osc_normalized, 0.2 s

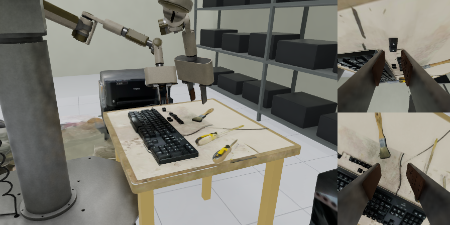R 585 -43 121, 27 15 -95, 44 -90 -1, 46. L 531 193 45, -10 -52 -85, 98 -19 0, 28. Camera 112 -884 421, 36 87 -35, 92 -38 0

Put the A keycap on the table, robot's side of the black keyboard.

[-0.137, -0.198, 0.121, -0.044, 0.089, -0.093, -0.08, -0.012, -0.012, 0.000, 0.000, 0.000, 0.000, 0.35]
